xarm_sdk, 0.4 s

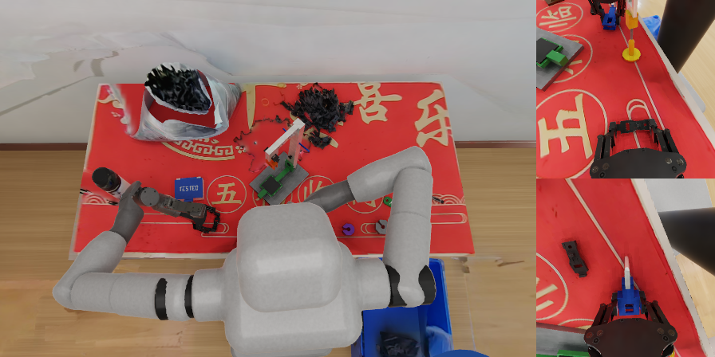R 195 -50 16, -2 -1 -100, -87 49 1, 32. L 243 223 18, -22 -74 -64, -96 28 1, 51. Camera 0 44 1200, 32 -1 -95, -5 -100 0
right.set_servo_cartesian([195.3, -49.8, 15.9, 179.5, -1.3, -119.5])
right.set_gripper_position(374)
left.set_servo_cartesian([243.5, 222.8, 17.6, 179.0, -50.4, -105.3])
left.set_gripper_position(597)

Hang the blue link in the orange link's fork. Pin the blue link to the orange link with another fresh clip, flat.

right.set_servo_cartesian([197.1, -48.7, 44.9, 175.6, -0.8, -124.1])
right.set_gripper_position(0)
left.set_servo_cartesian([247.1, 221.6, 44.4, 182.8, -45.2, -113.9])
left.set_gripper_position(109)
